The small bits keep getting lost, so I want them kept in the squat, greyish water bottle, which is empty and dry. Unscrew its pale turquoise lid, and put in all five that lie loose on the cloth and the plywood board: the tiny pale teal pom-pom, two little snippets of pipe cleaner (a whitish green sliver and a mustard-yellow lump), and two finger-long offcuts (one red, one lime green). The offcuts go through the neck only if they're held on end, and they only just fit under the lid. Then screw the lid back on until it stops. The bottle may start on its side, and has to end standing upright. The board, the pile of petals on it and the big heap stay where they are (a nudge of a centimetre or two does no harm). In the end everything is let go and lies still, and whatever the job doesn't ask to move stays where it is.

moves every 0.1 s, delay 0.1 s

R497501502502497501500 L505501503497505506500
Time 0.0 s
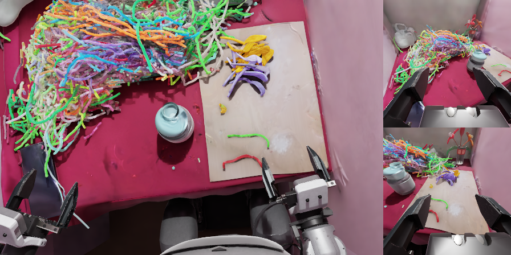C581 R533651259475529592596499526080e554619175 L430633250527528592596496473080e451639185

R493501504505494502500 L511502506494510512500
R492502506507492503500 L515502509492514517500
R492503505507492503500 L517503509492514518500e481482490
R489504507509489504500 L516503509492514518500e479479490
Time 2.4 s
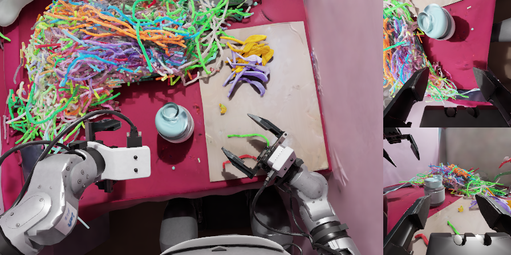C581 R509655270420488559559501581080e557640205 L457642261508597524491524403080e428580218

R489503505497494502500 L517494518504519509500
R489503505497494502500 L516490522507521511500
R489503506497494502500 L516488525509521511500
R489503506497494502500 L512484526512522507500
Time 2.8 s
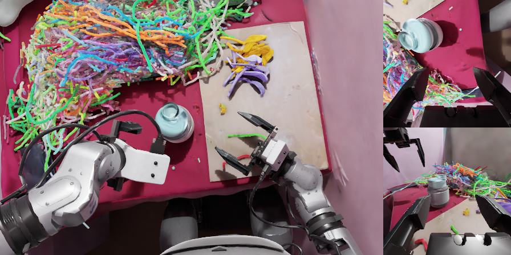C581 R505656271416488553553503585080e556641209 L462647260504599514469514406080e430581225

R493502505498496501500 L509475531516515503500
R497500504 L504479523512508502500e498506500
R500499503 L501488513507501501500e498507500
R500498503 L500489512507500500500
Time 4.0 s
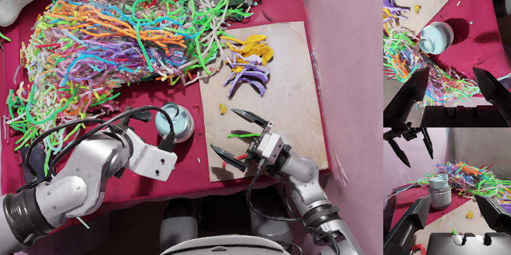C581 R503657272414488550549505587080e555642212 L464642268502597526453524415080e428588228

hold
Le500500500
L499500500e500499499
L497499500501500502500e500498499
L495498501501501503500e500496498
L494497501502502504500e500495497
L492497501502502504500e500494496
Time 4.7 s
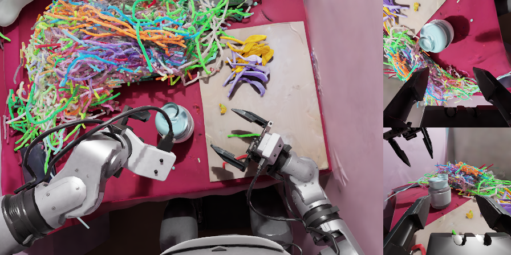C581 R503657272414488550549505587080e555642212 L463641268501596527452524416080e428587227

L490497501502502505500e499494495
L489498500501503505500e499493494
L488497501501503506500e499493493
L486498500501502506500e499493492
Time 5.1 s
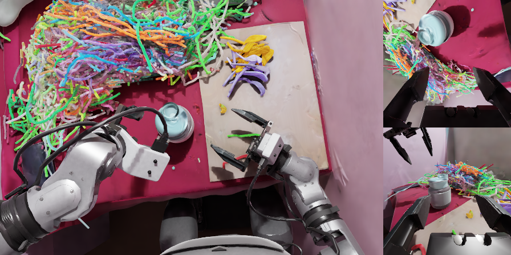C581 R503657272414488550549505587080e555642212 L460638269496595531447525419080e428585225

L485497500501502506500e499494492
L484497499501502506500e498494490
L484497499501503506500e498495490
L484499498501502505500e498496489
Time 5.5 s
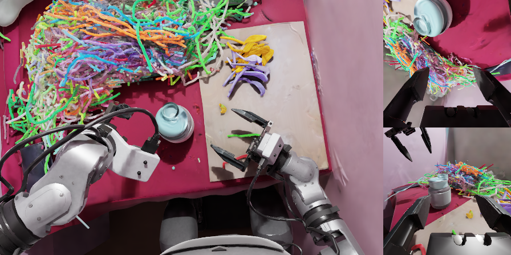C581 R503657272414488550549505587080e555642212 L454635271491593536444525421080e427583221

L484500497500502504500e498497489
L485501496500502504500e498498489
L486502496499503503500e497500489
L488502496499503503500e497502490
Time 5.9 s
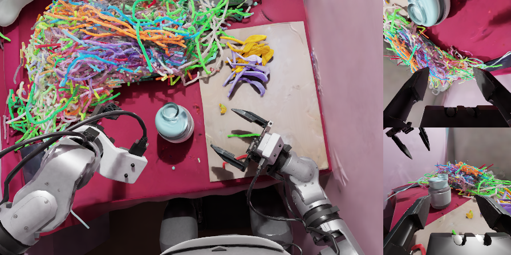C581 R503657272414488550549505587080e555642212 L450633271488591540440526424080e426582217

L490503495499504502500e497503491
L492503496499504501500e497504491
L494507494497505500500e497505492
L496509494497506500500e497506494
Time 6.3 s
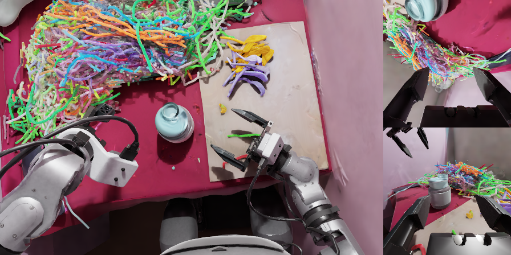C581 R503657272414488550549505587080e555642212 L448632271490590543437528428080e425583214

L499508495497507499500e497507495
L502510494496508499500e497508497
L505512493496509499500e497508499
L508508496498510499500e497508501
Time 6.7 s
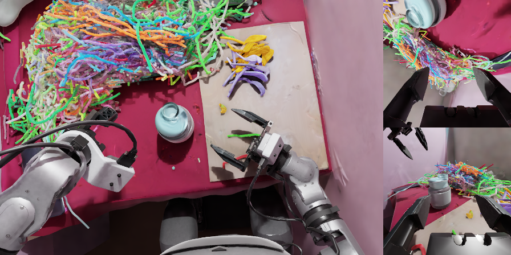C581 R503657272414488550549505587080e555642212 L449634270497590543429529435080e423587212

L509507497498511499500e498506502
L511506497498512500500e499504504
L513505497498514500500e499505506
L512510494496514502500e500502507
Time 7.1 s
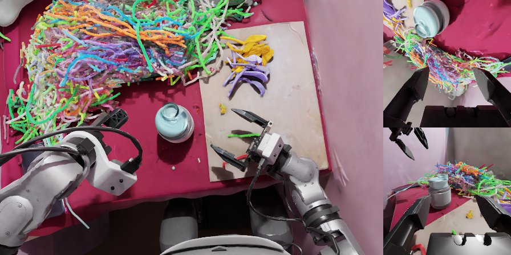C581 R503657272414488550549505587080e555642212 L454632272506588547420532449080e422590214

L512518489492514502500e500501507
L512514491494514502500e500502508
L511513490494513502500e500500508
L510512490494513503500e501500508
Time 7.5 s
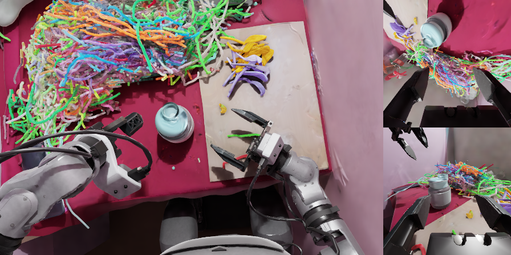C581 R503657272414488550549505587080e555642212 L459636270511590541411528463080e422591217

L510508492496513504500e501498509
L508508492496513504500e501497508
L506509490495512505500e502497507
L505508491495511505500e502497507
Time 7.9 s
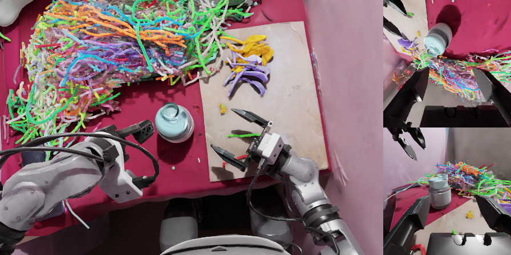C581 R503657272414488550549505587080e555642212 L463636269513591539406524477080e423591220

L504507492496510505500e502496507
L501507492496509505500e502496505
L501505493497508505500e502496504
L500505493496506504500e502496504
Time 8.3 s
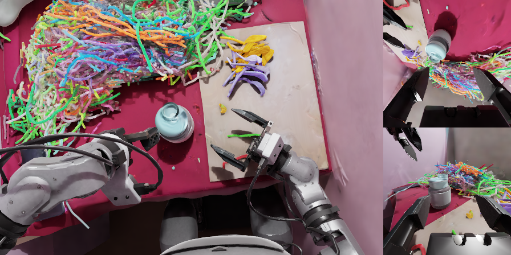C581 R503657272414488550549505587080e555642212 L464637267512593535402516491080e424589222

L500504494497505504500e501496503
L499504494497504503500e501497502
L499504495498503502500e501498501
L500502496e500499500
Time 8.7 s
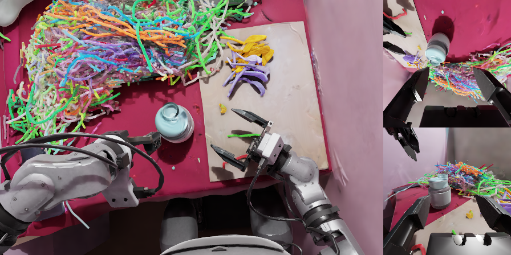C581 R503657272414488550549505587080e555642212 L464638266510594534401511497080e424588224

L500501498e500499500
L501501498
L500501498
hold
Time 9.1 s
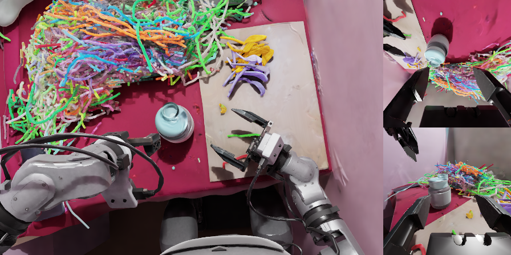C581 R503657272414488550549505587080e555642212 L464638266509594533401511497080e424588224

hold
hold
R491504503497494499500 L507504505495504502500
R483508506494489498500 L513509511490509503500
R478513507492485496500 L518512516487511504500
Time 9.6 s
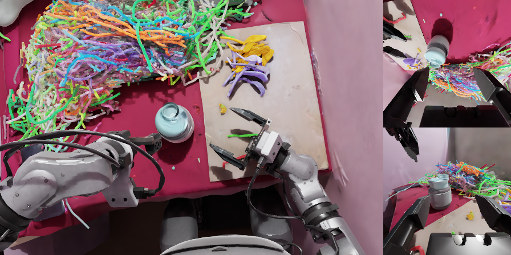C581 R501657273412489546546506589080e555642214 L466639267510595530400510501080e425588227

R478515506491484495500 L515511517487510505500
R479514504493486492500 L514510516489509506500
R482512503495488492500 L512508514490508505500
R485510501497490492500 L509505512492506504500
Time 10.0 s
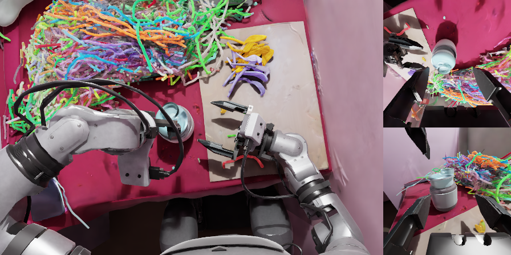C581 R494660276405497531530511595080e553642224 L472644272506599514401504513080e433590242

R488511500500491490500 L507503510494504503500
R490510498502491490500 L506502508495503503500
R492509498503492490500 L505501507497503502500
R495507499502494493500 L504499505
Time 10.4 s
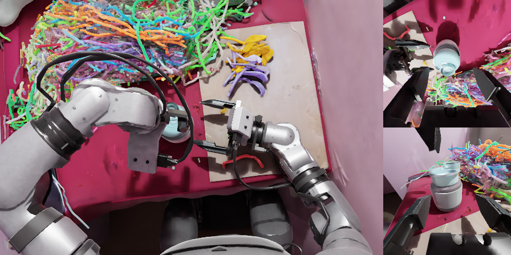C581 R490663276402507520521509597080e552641229 L475646275502600505402501519080e439591249

R496505499502495494500 L504498505499501501500
R496504499503495494500 L505499504498502501500
R496505499503495494500 L506499505498502501500
R497505499503495493500 L504499505498502501500
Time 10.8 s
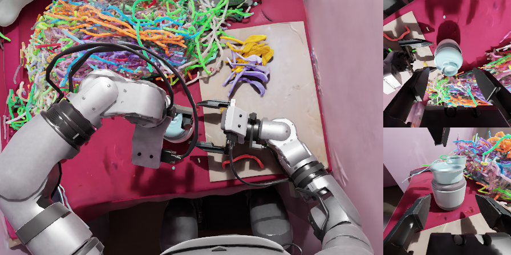C581 R488665275402513514515505599080e552640231 L477647276500600502402500522080e443591252

R496504500504495494500 L505499505498502501500
R498503500503496495500 L504498504
R499501501502498497500 L502497503
L501496502
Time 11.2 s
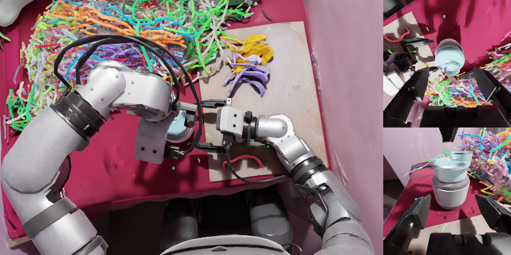C581 R487666275402518510511503599080e552640233 L477648277499600499403499523080e445592253

L502496501
R500499502 L502496501
R500499502 L502496501
R500499502 L501497501
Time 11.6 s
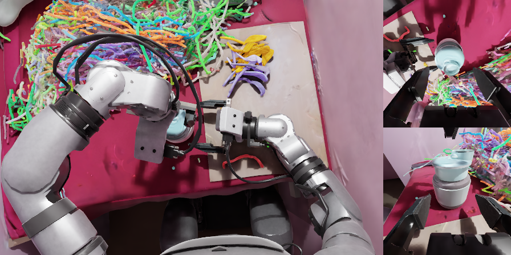C581 R487666275402519510510502599080e552640233 L478647277499600500403499524080e445591253

hold
hold
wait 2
L500507499
L499513498
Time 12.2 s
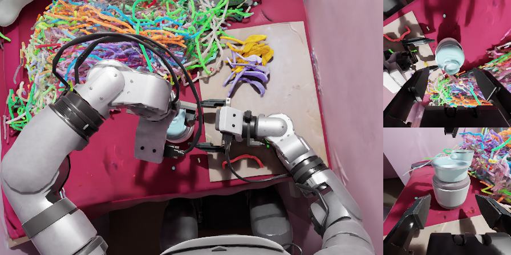C581 R487666275402519509510502599080e552639233 L478647277499600500403499524080e445591253

R494501500 L498517498
R489502500 L498515499
R486504499500500499500 L498512500
R489505498 L499510500
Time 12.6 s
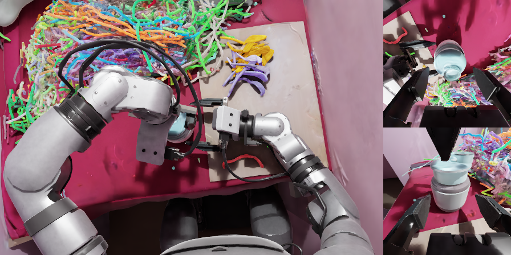C581 R484666276402519510510501599080e551640234 L477652277499600500403499524080e445594253

R492504498 L499509499
R493503499 L500509499
R493502499 L501508499
R493502499 L500508500
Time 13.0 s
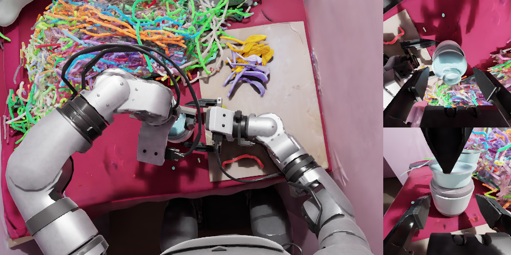C581 R482667276402520510510501599080e549640235 L477654276499600500403499524080e445595253

R493501499 L500508500
R494502499 L500508500
R495501499 L501506500
R497501499 L501504500
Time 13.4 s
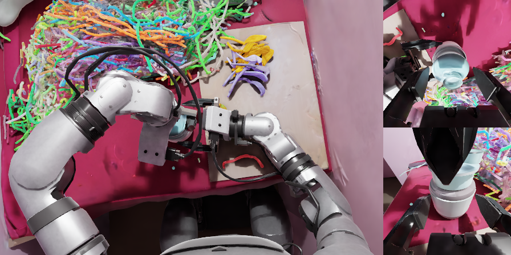C581 R481667276403520510510501599080e548640235 L477656276499600500403499524080e445596253

R498501499 L500503499
R498501499 L500503499
R498501499 L500503499
R498501499500499499460 L500502500500500500475
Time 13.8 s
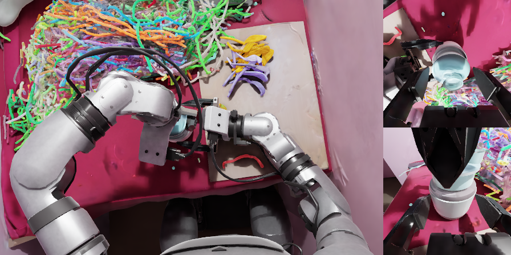C581 R480667276403521510510501599080e548640235 L477657276499600500403499524080e445597253

R499500499500499499460 L500501500500500500475
R499500499500500500460 L500501500500500500486
R499499499500500500460 L501500499500500500489
R500500499500500500460 L501500499500500500489
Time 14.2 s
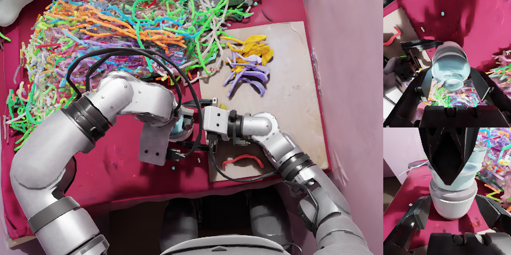C581 R480667276403521510510501599078e548640235 L477657276499600500403499524068e445597253

L500500500500500500489
hold
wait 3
L501500500500492499490
L501500500500484499490
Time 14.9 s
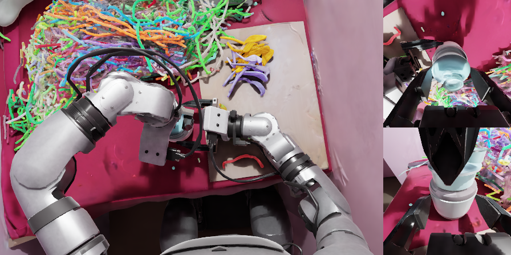C581 R480667276403521510510501599078e548640235 L477657276499600500403499524068e444597253

L500500500500477500490
L501500500499475500490
L500500500499475500490
L501500500500475500490
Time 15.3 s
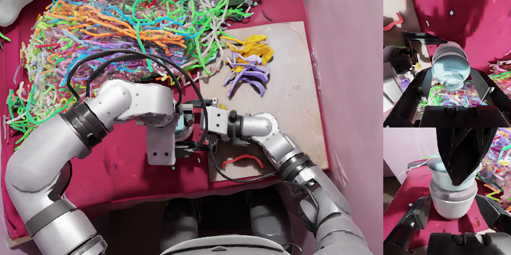C581 R480667276403521510510501599078e548640235 L477657276499600500400499500068e443597252

L501500500500475500490
L501500500500475500490
L501500501500475499490
L500500501500475499490
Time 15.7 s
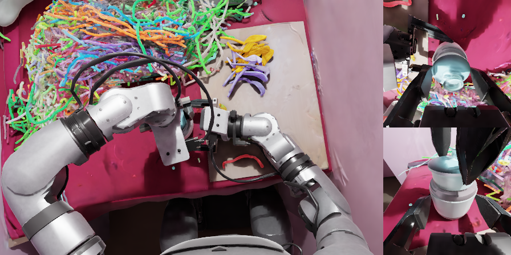C581 R480667276403521510510501599078e548640235 L477657276498600500405498468068e441598251

L500500501500476500490
L500500501500476500490
L500500501500475500490
L500500501500475500490
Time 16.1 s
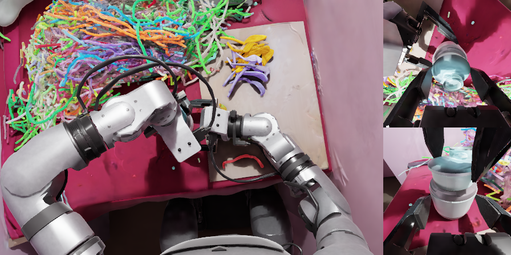C581 R480667276403521510510501599078e548640235 L478657276499600500416499445068e441598251

L500500501500475500490e503496502
L500500501500476500490e504495503
L499501500500476501490
L500500501500476501490
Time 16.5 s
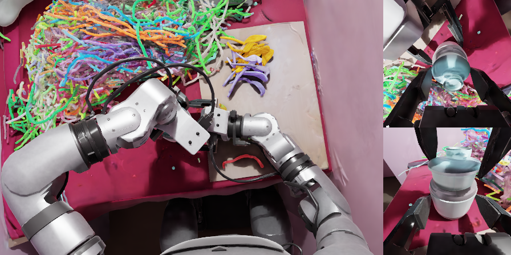C581 R480667276403521510510501599078e548640235 L478657276499600499438499421068e442597251

L499500501500476501490
L499500501500476500490
L499500501501476500490
L499500500501476500490
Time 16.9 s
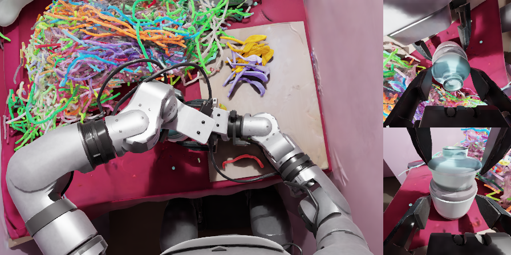C581 R480667276403521510510501599078e548640235 L478657276499600499460498408068e443598252

L499500500500484500490
L499500500500493500490
L500492500
L500483500
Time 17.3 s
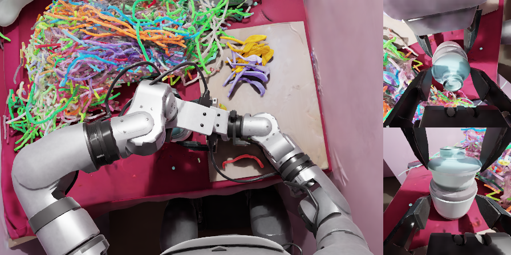C581 R480667276403521510510501599078e548640235 L478657276499600499476499403068e444598253

L500476500
L500473501
L500482501
L499490501
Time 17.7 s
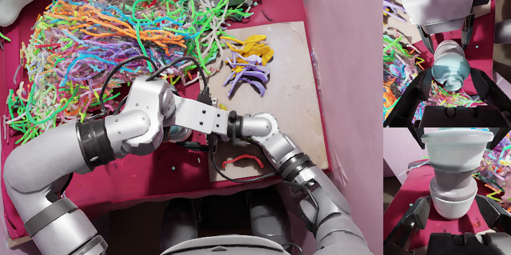C581 R480667276403521510510501599078e548640235 L478650276499600499476499403068e444595253

L500496501
L500497501
L500497502
L500496502
L500497502
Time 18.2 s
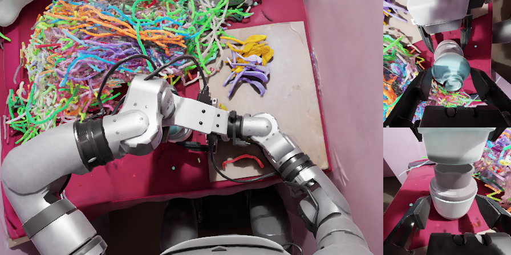C581 R480667276403521510510501599078e548640235 L478649276499600498476498403068e444594252

L500498502
hold
hold
hold
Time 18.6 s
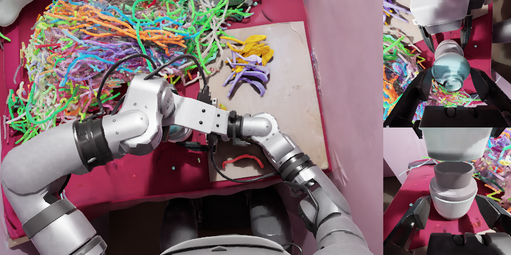C581 R480667276403521510510501599078e548640235 L478649276499600499476499403068e444594252

hold
hold
R500500500500500500514 L494500499
L488500498
R509498499 L485500497
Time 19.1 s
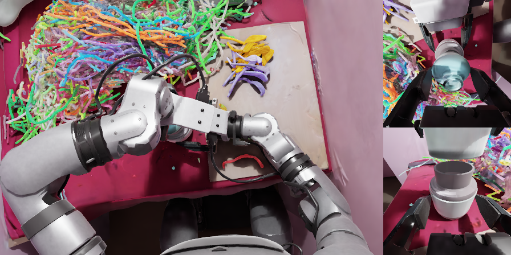C581 R480667276403521510510501599079e548640235 L477648276499600500477499403068e443593252

R518495499 L486502495499501500490
R518493500504496499500 L485503495
R512492502506493498500 L484504494
R506496503510490496500 L484504494
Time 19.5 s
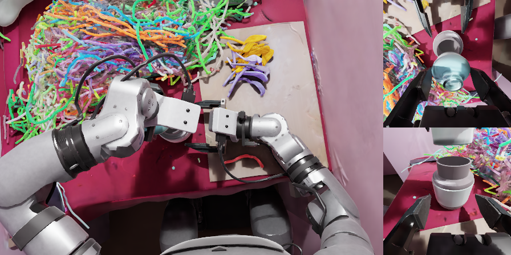C581 R485667275403524506506499600080e551639235 L471647276499600501478501403068e438592248

R504499504512488494500 L485504494498500501490
R502503504513486491500 L486504494e493495492
R502504504513486490500 L487504494e493495492
R502505504513486490500 L487504494
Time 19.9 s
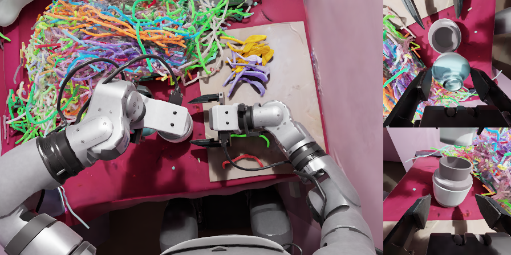C581 R486667277405532496491485598080e550636241 L465647275498600501478500402068e435592245

R503505503514485490500 L488504494
R504505504514485489500 L488503495
R504503503514485489500 L487503495
R505503504513486488460 L487504495
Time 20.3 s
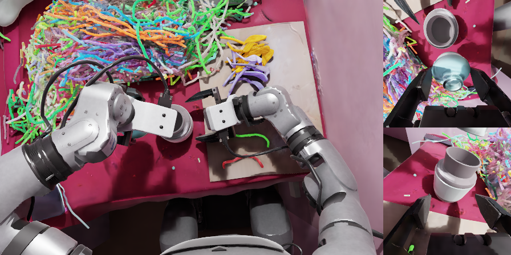C581 R487669278411544486473474593080e548633247 L462647274499600500478500403068e433591242

R506503504513486488460 L487504495
R508502505513486487469 L487505495
R509501505513486487488 L487504495
R511500505513486487500 L486504494498499500490
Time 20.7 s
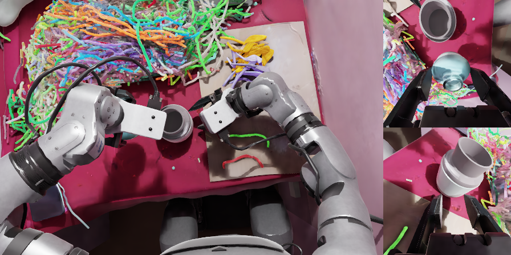C581 R489670279422559480453466582037e547629251 L457647274499600501477500403068e430590239

R511500505513487487500 L485504494
R511499505513487487500 L484505494
R510498506513486487500 L483505494
R510498507513486487500 L483504494
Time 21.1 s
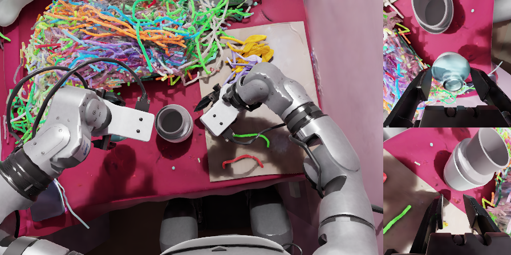C581 R493671280436573477435465568035e547625255 L452647273499600501478500402068e428590235

R511498506513486487500 L484504494
R512498506512486487500 L484504494
R511497507512485487500 L484505494
R510497507512485488500 L485505494498499500490
